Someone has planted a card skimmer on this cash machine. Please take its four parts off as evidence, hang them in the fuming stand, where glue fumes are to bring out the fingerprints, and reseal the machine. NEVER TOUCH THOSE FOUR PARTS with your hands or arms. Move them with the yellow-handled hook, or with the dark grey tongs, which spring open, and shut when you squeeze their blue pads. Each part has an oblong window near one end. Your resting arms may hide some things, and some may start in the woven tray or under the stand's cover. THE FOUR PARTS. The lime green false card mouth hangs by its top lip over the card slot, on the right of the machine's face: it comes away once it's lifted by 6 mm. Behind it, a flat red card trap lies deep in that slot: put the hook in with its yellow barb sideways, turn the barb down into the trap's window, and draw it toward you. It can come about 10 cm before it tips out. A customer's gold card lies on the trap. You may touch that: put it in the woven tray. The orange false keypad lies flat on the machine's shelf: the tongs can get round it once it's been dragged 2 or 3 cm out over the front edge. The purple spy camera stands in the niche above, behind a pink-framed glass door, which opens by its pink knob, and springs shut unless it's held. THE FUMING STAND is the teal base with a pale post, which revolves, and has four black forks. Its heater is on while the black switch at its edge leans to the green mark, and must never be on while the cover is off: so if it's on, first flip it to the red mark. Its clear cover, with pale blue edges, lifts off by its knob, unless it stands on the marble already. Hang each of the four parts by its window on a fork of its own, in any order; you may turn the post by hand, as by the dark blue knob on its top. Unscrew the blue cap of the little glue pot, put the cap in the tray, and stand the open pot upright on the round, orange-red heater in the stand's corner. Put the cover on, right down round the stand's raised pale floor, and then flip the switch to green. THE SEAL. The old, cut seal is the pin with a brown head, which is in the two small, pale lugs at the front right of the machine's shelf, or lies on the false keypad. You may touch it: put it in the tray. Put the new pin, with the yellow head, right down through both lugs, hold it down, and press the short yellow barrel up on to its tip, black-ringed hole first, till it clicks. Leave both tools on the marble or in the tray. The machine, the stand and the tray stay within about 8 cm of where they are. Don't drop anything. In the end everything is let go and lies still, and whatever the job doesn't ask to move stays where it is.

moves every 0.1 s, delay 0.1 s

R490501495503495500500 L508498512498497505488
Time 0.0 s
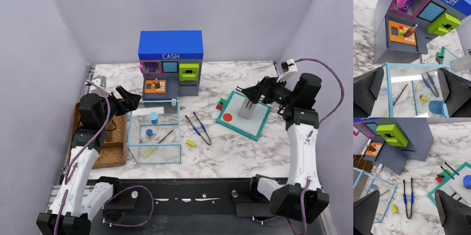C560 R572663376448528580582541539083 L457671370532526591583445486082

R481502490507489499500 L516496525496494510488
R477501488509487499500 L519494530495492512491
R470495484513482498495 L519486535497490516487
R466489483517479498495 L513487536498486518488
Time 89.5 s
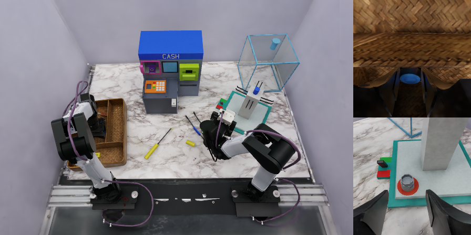C560 R561720377554514583584499445055 L407742366476597498489500599031

L500499500501500501513
L499498500
L499498501
L499498501
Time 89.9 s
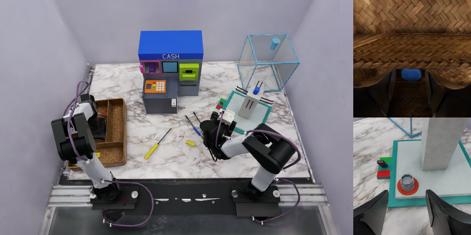C560 R561720377554514583584499445055 L407742366476597498489500599043

L499498501
L499498500
L499498500
L499498500
L499497500
L499497501
L499497501
hold
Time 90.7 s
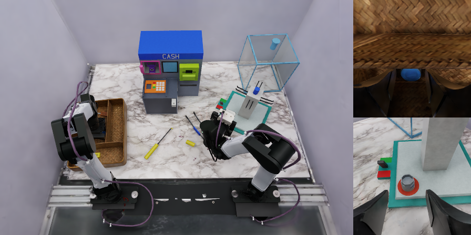C560 R561720377554514583584500445055 L407742366476597498489499599043

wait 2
L500492500
L501484500
L501477500
L500471501
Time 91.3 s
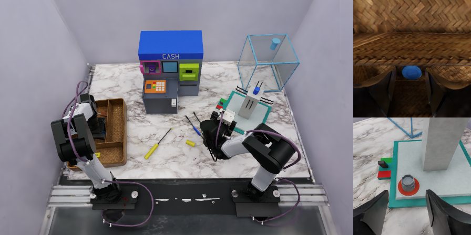C560 R561720377554513583584500445055 L407741366476597498489499599043

L500469503
L501470502
L507461499500506500500
L512450497501511501500
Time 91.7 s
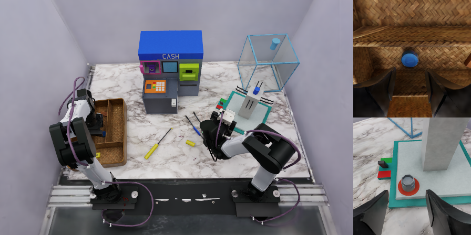C560 R561720377554513583584500445055 L406733367475597500489497599043

L516454496503515502500
L519462496503518503500
L520477494502520504500
L520487493501522504500
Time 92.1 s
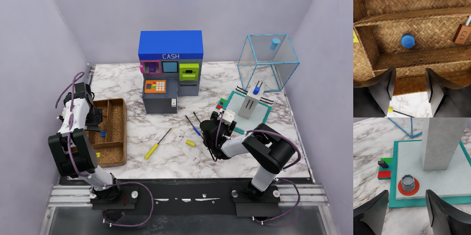C560 R561720377554513583584500445055 L410719366472596509499490600043

L522493493503524505500
L523495492504526505500
L524494495506528506500
L523493500508529507500
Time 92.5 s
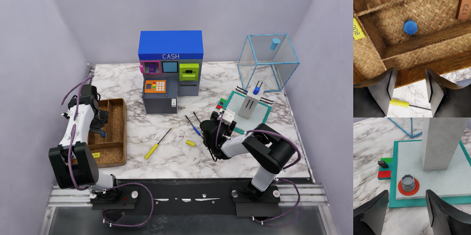C560 R561720377554513583584500445055 L417715362471594518520488597043

L523494502508529507500
L523495503508529507500
L524495503509529507500
L524496504509529507500
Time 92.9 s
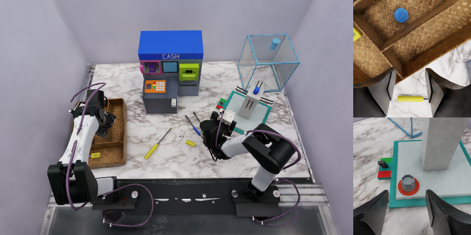C560 R561720377554513583584500445055 L425713359473590533545482588043

L526497503509529507500
L526498504510529507500
L528500505510530507500
L528501504510530507500
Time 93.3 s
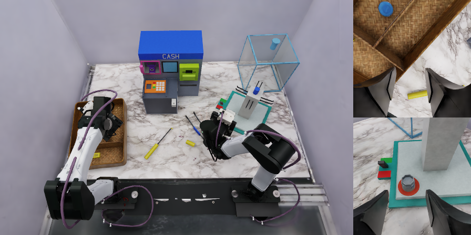C560 R561720377554513583584500445055 L432712356477585547566478572043

L529501506510530507500
L530502506510530506500
L531504505510530506500
L532504505510530505500
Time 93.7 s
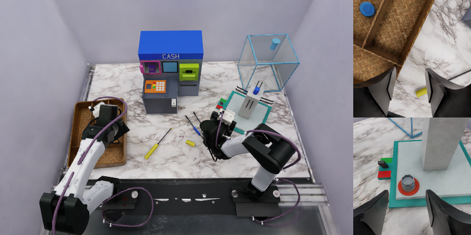C560 R561720377554513583584500445055 L439713354485580559584478550043

L533505505511530505500
L534505505511530504500
L535506504511531504500
L536507504511531504500
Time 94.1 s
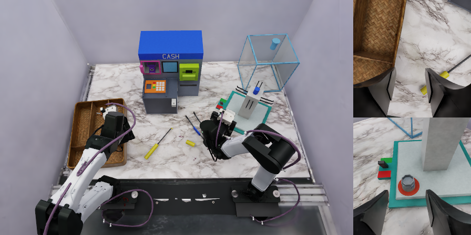C560 R561720377554513583584500445055 L446716351496574567594481527043

L538507504511531504500
L539508503512532504500
L539508503512532504500
L539508503512532504500
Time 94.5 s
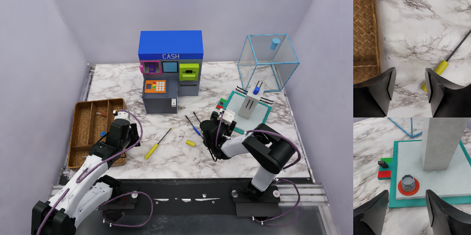C560 R561720377554513583584500445055 L453721349510570571599485500043

L540507503513532503500
L541506502513532503500
L539505501513530502500
L537502502512528502500
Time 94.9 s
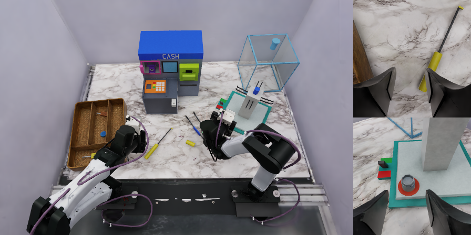C560 R561720377554513583584500445055 L461726346525566571596492474043

L533500503511525501500
L526497504509519500500
L524499503507517499500
L522499501506515499500
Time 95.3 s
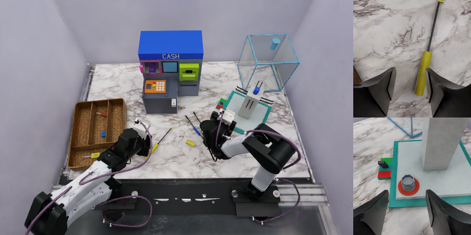C560 R561720377554513583584500445055 L466728346535561570590497457043

L523501500505515500500
L523502499505515500500
L522502500505515500500
L521502499505515499500
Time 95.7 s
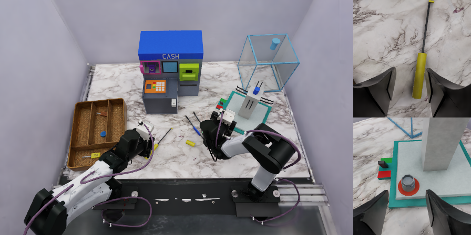C560 R561720377554513583584500445055 L469729345540560569586500450043

L519501500504513499500
L517499500504511498500
L515498501503509498500
L514498501503508498500
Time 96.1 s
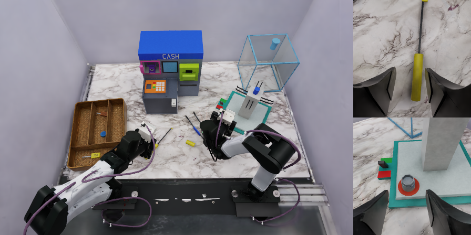C560 R561720377554513583584500445055 L470730345543559568584502445043

L513498500502508498500
L513498500502508498500
L511498500501506498500
L508498500501504498500
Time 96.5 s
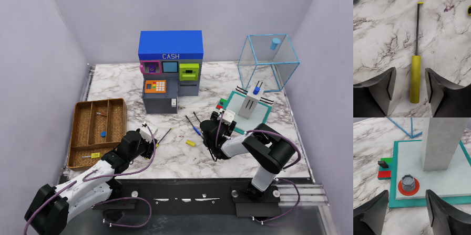C560 R561720377554513583584500445055 L472730345547558567581502442043

L505498500
L502498500
hold
hold
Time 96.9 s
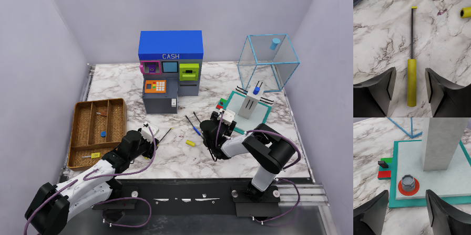C560 R561720377554513583584500445055 L474729345550557566579501439043

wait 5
L499510500
L499519501
L499519501
L501518502
L504509506504500498500
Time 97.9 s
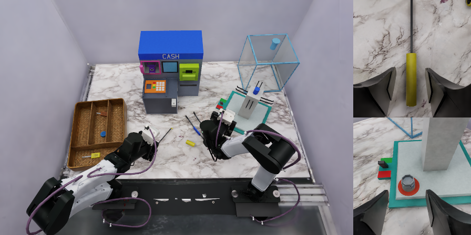C560 R561720377554513583584500445055 L473735344548560564579501439043

L505508508504500497500
L503506506504500498500
L504503507504500497500
L504501507504500497500
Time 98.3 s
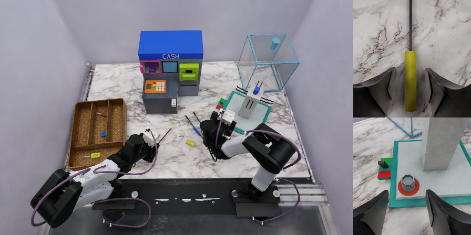C560 R561720377554513583584500445055 L473740344548560564579501439043

L503503506504500498500
L502505505503500498500
L502504505503500498500
L503504506503500498500
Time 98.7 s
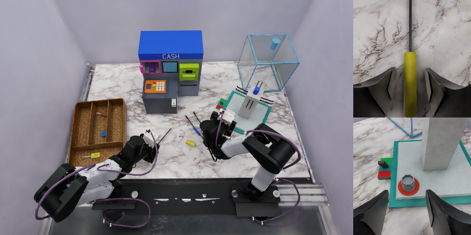C560 R561720377554513583584500445055 L473742344549559564579501439043

L503500506503500498495
L501500504502500499495
hold
hold
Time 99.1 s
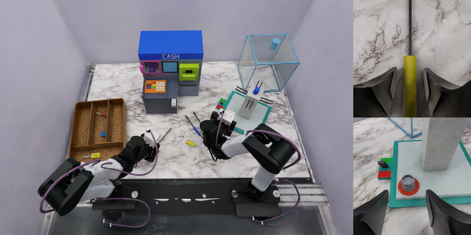C560 R561720377554513583584500445055 L474743345550557565579501439039

hold
hold
hold
hold
hold
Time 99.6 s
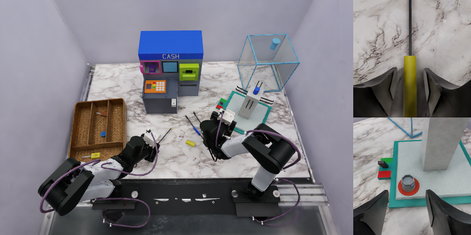C560 R561720377554513583584500445055 L474743345550557565579501439039

hold
hold
L500500499500500500495
L500500499500500500495
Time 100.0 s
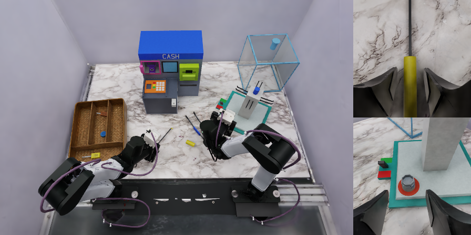C560 R561720377554513583584500445055 L474743345550557565579502438038

hold
hold
hold
hold
L499500500500500500466
